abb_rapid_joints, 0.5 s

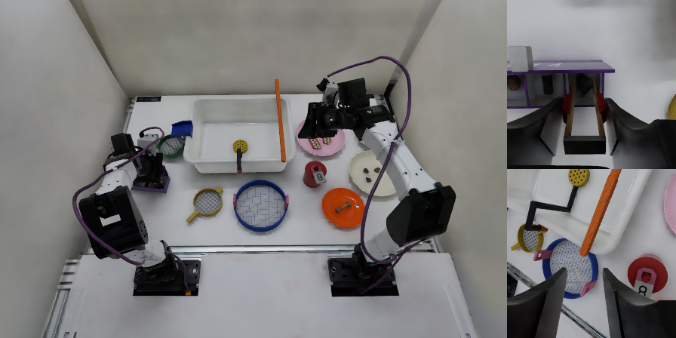R joints 14 88 86 -44 -25 10, 358 -133 255, 51 55 -66, 38 -83 -41, 39. L joints 20 84 51 -28 16 21, 312 377 75, 53 -11 -84, -11 -99 6, 43. Camera -201 36 959, 52 0 -85, -1 -100 0
T_ROB_R: MoveAbsJ [14.2,88.1,85.8,-44.4,-24.9,10.0], vmax, fine, tool0;
T_ROB_R: g_MoveTo 38.6;
T_ROB_L: MoveAbsJ [19.6,84.4,50.6,-27.9,15.8,20.8], vmax, fine, tool0;
T_ROB_L: g_MoveTo 43.2;

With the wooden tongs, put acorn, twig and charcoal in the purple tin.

T_ROB_L: MoveAbsJ [19.6,84.2,50.4,-27.7,15.9,21.0], vmax, fine, tool0;
T_ROB_L: g_MoveTo 58.2;
